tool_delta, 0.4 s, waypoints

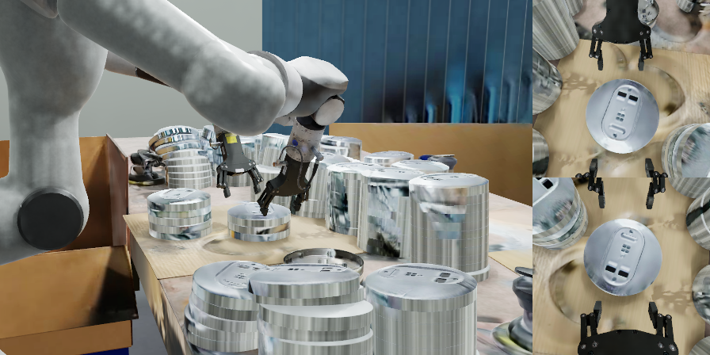R 32 304 1194, -24 87 44, 87 -1 49, 69. L -54 305 1346, 25 86 -44, -87 1 -49, 69. Camera 385, 0 20 98, 100 0 0

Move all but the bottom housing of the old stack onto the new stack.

R482495551501500500501 L482504549499500500501
